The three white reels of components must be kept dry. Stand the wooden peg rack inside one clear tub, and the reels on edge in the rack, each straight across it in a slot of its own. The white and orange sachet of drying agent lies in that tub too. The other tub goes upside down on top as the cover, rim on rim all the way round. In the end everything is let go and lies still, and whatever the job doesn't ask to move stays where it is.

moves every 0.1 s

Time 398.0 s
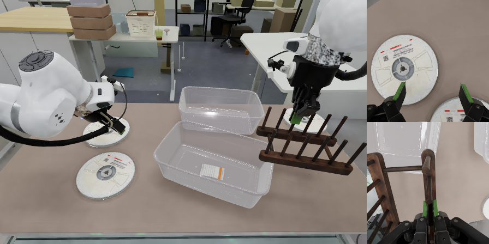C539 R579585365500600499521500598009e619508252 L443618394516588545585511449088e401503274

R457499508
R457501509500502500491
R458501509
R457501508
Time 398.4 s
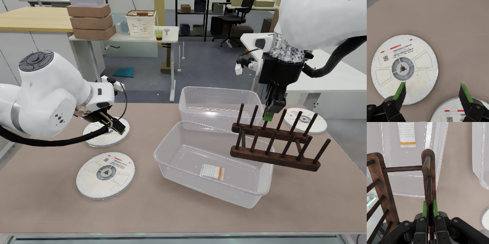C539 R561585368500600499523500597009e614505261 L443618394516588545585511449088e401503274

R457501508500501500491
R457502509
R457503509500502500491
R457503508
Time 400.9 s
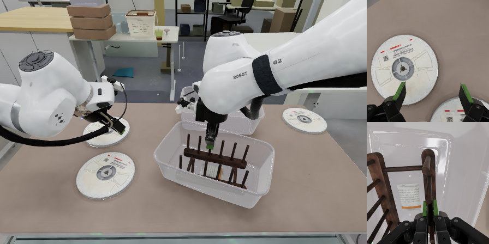C539 R527619373500600500526501597014e596504288 L443618394516588545585511449088e401503274

R500502501501500500517
R501502500500500499508
R501502500
R501502500
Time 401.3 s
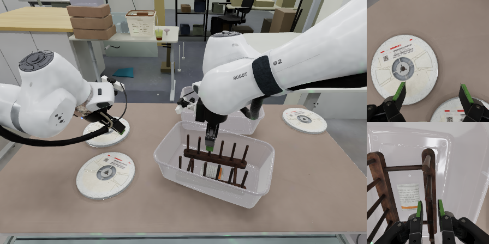C539 R527619373500600500526500597026e596504288 L443618394516588545585511449088e401503274

hold
hold
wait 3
R500492500 L499502501497502502482
R500484500 L498505502494504503482
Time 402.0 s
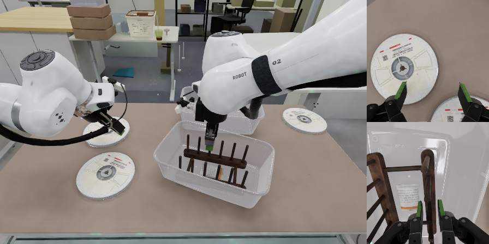C539 R527618373500600500526500597026e596504287 L443619394515589542584511447080e402503275

R502468499 L495508505489508506485
R503459498 L494511506485512509500
R511464502500500500540 L493512507482513510500
R519474506499500501540 L494512508482513510500
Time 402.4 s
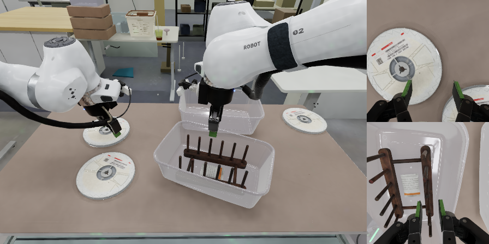C539 R530603374501600501526499597033e600503282 L440624396508598519572508431069e404504284

R537490514499501501540 L495511506484511509500
R547496518500501501532 L496509505487509507500
R556500521500501500524 L497504503492506505500
R557501522500500500515 L497503502495504503500
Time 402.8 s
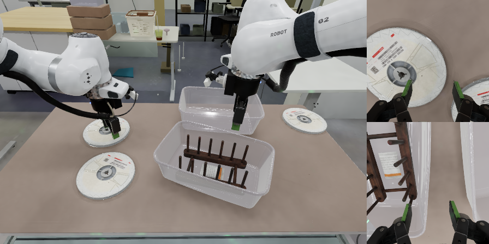C539 R550602383501600500528499596067e603503280 L439628397500600503563502422069e408506295

R558500523500500500506 L498501501498502502500
R559499523
R558499522501501500500
R557499523
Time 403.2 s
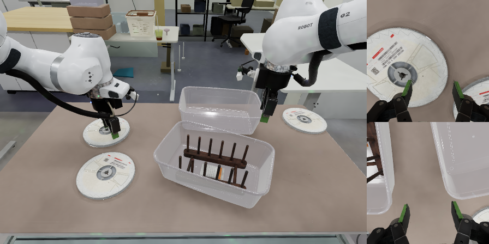C539 R576601393501600501530499595070e606503281 L438628398499600501562502422069e408506296

R557500524
R557501526500501500500
R558501526
R557500525
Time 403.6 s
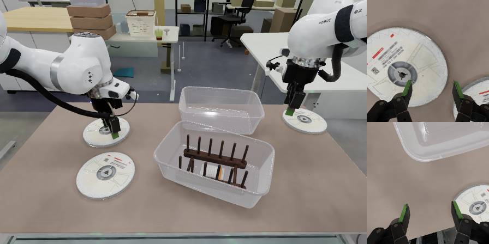C539 R601602404501600502531498595070e608503287 L438628398499600501562502422069e408506296

R557501524500501501500
R556504524
R551508523
R547511523500501501500
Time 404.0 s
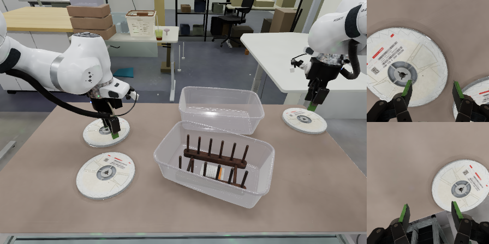C539 R622603412501600501532498595070e608505296 L438628398499600501562502422069e408506296

R535517518
R526521513
R511529506
R504536503501501500500
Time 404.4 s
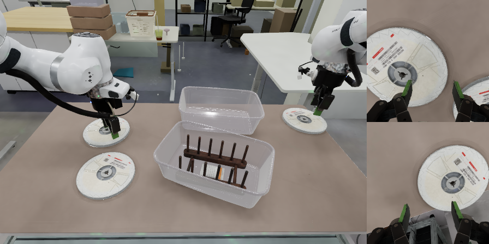C539 R634613418501600501534499594070e609508306 L438628398499600501562502422069e408506296

R499537501
R499534501
R499522500
R499515500
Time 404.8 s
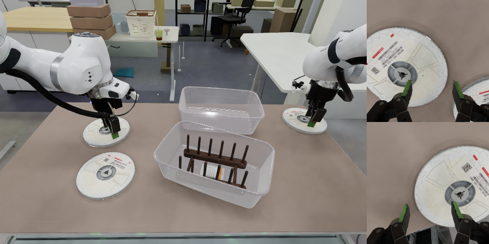C539 R635627418502600502535498594070e608511311 L438628398499600501562502422069e408506296

R499505500
hold
hold
hold
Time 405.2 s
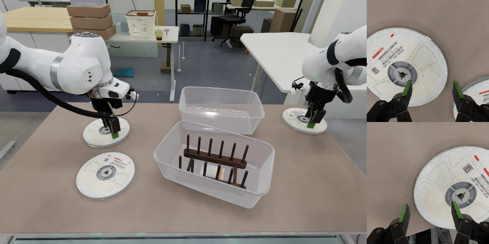C539 R635628418502600502534498594070e608511312 L438628398499600501562502422069e408506296

hold
hold
hold
R499507500501501500500 L500508500
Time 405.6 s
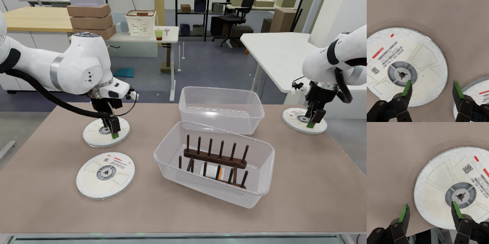C539 R634628418501600502535498594070e608511312 L438628397499600501562502422069e408506296

R498515500502502500500 L501515500501499501500
R499519500 L501519502
R499516501 L502517502502499501500
R500509502 L500510502
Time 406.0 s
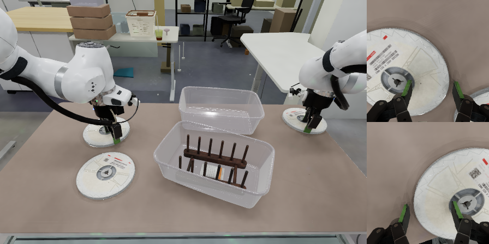C539 R634634418501600504536496593070e607512314 L438635397497600503563504423069e409507299

R501505502 L499506502
R501503502500500500493 L499503502499500499494
R501502503499500500493 L499502503499500499494
R500502502498500501495 L500502502498500498494
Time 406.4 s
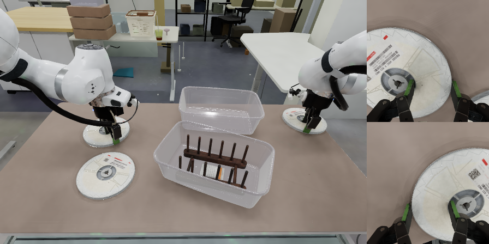C539 R634635418501600503536497593063e607512315 L438635398498600502564503423063e409507300

R500504501497500501500 L501504500498500498500
R500504501 L501504501498500498500
R500504501498500501500 L500504501
R500505501 L500505501
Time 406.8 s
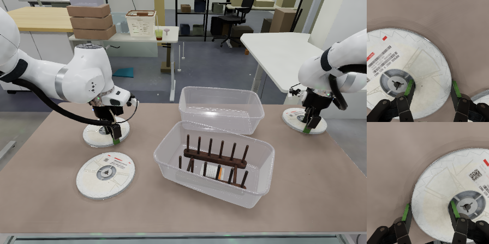C539 R634636418499600501536500593063e607513316 L438636398499600501564501423063e410508300

R500505501 L500506501
R500504501500500499460 L500504501499500499460
R500502501500500499460 L500502501499500499460
R500503501500500499460 L500502501499500499460
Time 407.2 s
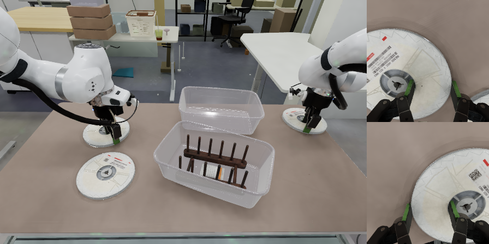C539 R634635418499600500536500593062e607513317 L438636398500600500564500423063e410508300

R500503501500500499460 L500503501
R500503501500500499460 L500503500
R500503501 L500503500
R500503501 L500502500
R500503501 L500502500
R500503501 L500502500
R500503501 L500502500
R500503501 L500502500
R500503501 L500502500
R500497501 L500497500
R500491501 L500491500
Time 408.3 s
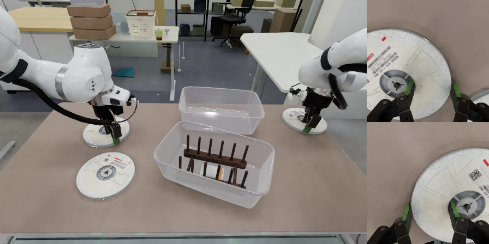C539 R634635419499600500536500593062e608513316 L438635398500600500564499423062e409507300

R497478499500502501490 L502478499499499499490
R495468496499503502490 L505467499500499497490
R488460491498507506490 L513457495499497493490
R482458487497511510490 L519455492498495490490
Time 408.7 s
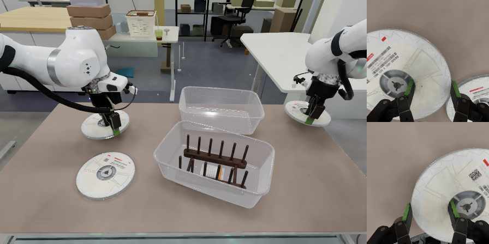C539 R630622416493600499543504590062e608510309 L441622397507600498567494426062e407505293

R475452484497514513490 L525448490497494487490
R474446483497515514490 L526444490497494486490
R472445482496515514490 L528442488496493485490
R472447482496515515490 L528444488496493485490
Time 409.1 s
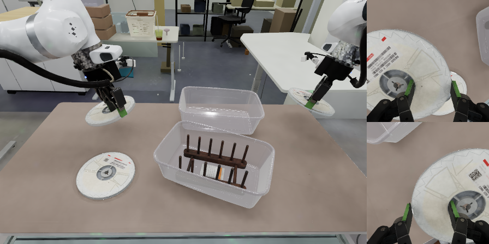C539 R620602410474597498558517579062e610506298 L451602393526597495571478433062e403504285

R467453479495515516490 L535449486494493483490
R462457476494516518490 L541453484492493481490
R456465472492515520490 L547461481490494479490
R454470471491515521490 L550466480489494478490
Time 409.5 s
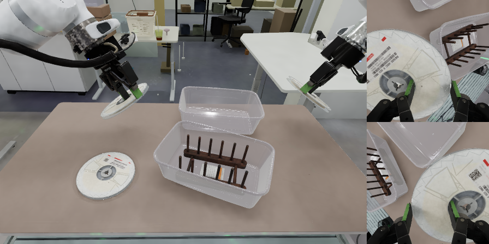C539 R602582399446584499567544559062e612503284 L471581385555582487566447447062e401503280

R451477469490514522490 L554474477487494477490
R450480468490514523490 L556478476486495476490
R447485466490513523490 L557484476486496476490
R448488467490513523490 L557487477486496476490
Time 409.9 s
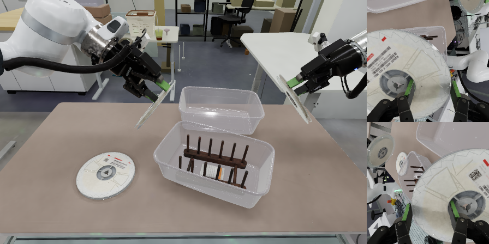C539 R583574387423564500559570540062e614503272 L491573376578559478549421463062e401503280

R446491467490513523490 L558491477485496476490
R447494467490512523490 L558493476485496476490
R447497467490512523490 L552496479486497479490
R447498468490511523490 L547497481488498481490
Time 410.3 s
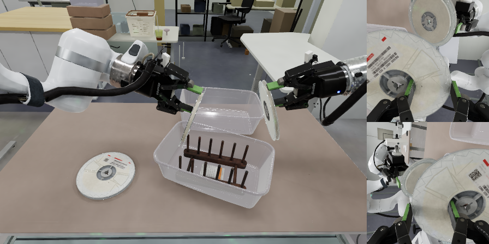C539 R558570371405531508532593517062e617507254 L517571365594520473518402488062e406504286

R451499470491510521490 L537496486491498484490
R456500473492509519490 L531498488492498487490
R465499480493508515490 L520497492495499491490
R471500483494506513490 L514497494497500493490
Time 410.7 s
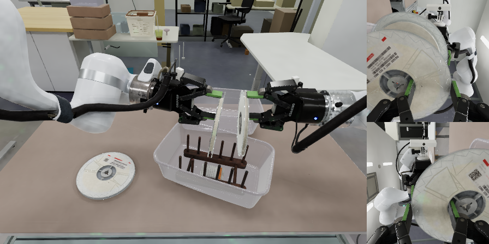C539 R541571361402507518508600503062e621511244 L529570360596502474501400499062e411505291

R481499489497504509490 L505497498499500497490
R486499492498503506490 L502497499
R494498497499501503490 L500497500
R497498499 L500498500
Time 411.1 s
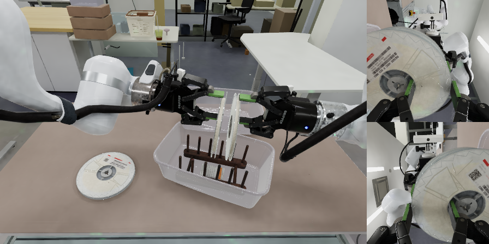C539 R536570358402500521500600501062e622512242 L530570360596500474500400500062e412505292

hold
hold
hold
hold
hold
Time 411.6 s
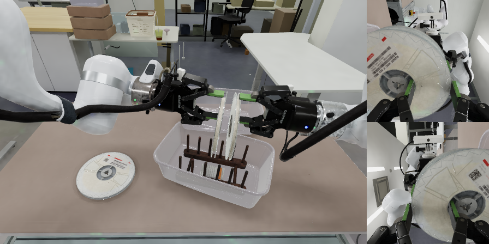C539 R536570358402500521500600501062e622512242 L530570360596500474500400500062e412505291

hold
hold
hold
R501506499 L500505500
R501511499 L501511500
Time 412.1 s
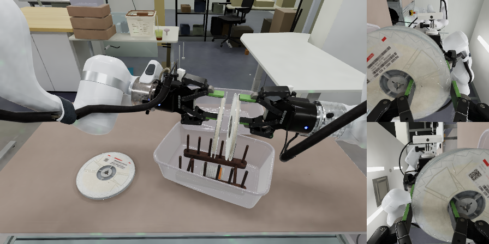C539 R536572358402500521500600500062e622512244 L529571360596500474500400500062e412506292

R501522499 L501523500
R500528500 L501529501500499499490
R500534500 L500534500
R499535500 L500535500
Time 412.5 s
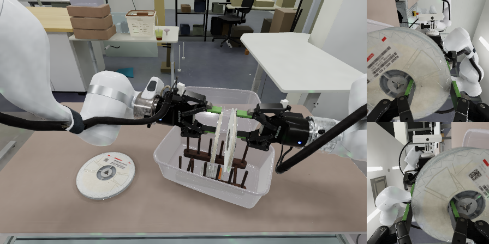C539 R536584358402500520500600500062e620507254 L530584360597500474500400500062e416508297

R499532500 L500531500
R499528501 L501528501
R500519501 L501518501
R500512501 L501512501
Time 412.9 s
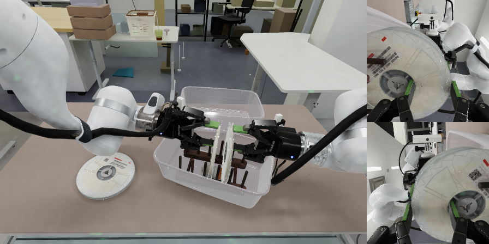C539 R536594358402500520500600500062e616504266 L529594360597500474500400500062e420510303

R500504501499500498514 L500504501500500501514
R500503501499500496500 L500502500501500503500
R502503500498500492500 L499502500502500507500
R503503498498501491496 L498502500502500509496
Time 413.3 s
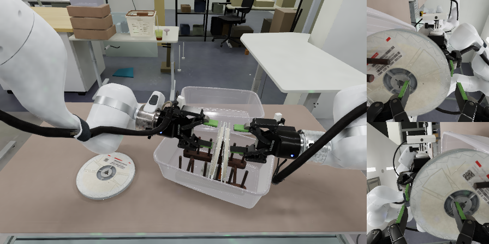C539 R537596358402507520507600499075e617505264 L529595360596507474506400498076e419510301

R503499497498501489489 L497501500503500511489
R504500497497500487491 L497501499503500513491
R506498498497500486505 L496499500503500513506
R507496499497500486506 L495497500504500513505
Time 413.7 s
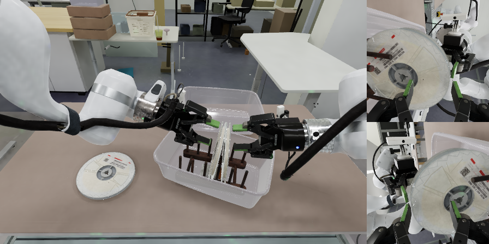C539 R538595358405525519525597495068e619508252 L528594361594525475524403493068e416507295

R505498498498500492505 L496500501502500508500
R502500498
R501504499 L501504499
R501502500 L500503500
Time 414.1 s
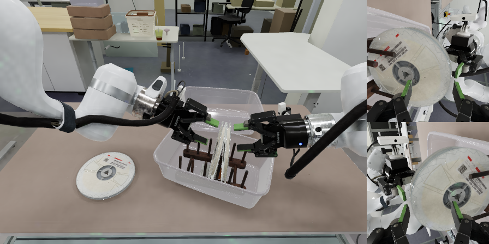C539 R539595357406530519529595494070e619509247 L527594361592530476529405492070e414506293

hold
hold
hold
hold
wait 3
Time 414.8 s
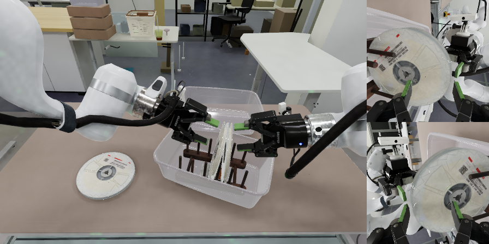C539 R539595357406530519529595494070e619509247 L527594361592529475528404492070e415506293

hold
hold
hold
R505494499 L495494501
R511489498 L490489502
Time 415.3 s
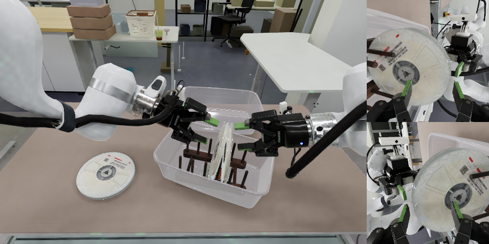C539 R540593357406530519529596494070e619510246 L526593361593529476528404492070e413506292

R523485501503499499500 L474483503500498504500
R531485504506498499500 L463481503499497508500
R537497518513496499500 L452487502499494516500
R539507528520494499500 L449497500498491522500
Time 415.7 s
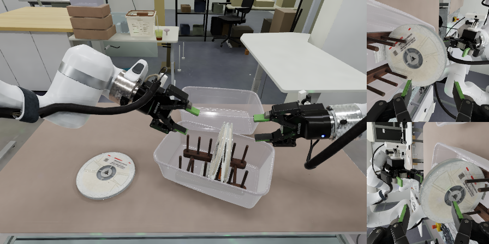C539 R553589361406528521530595510070e619511245 L510587363588543482543410496070e404504281

R544518538523493499500 L447506498498489526500
R546517540525492498500 L446507497498488526500
R548515541526492498460 L446516500498488527500
R546516540525492498460 L449522500498488527500
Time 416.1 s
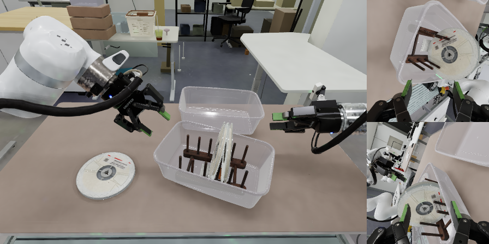C539 R573595378405522521530582548062e618504273 L487592363568573493573432509070e396504266

R546518540525492497460 L455532500497488527500
R547518540526492497460 L457535501498488527500
R546517540526491498460 L459540500498489527500
R546518541526492498461 L461542501499488527500
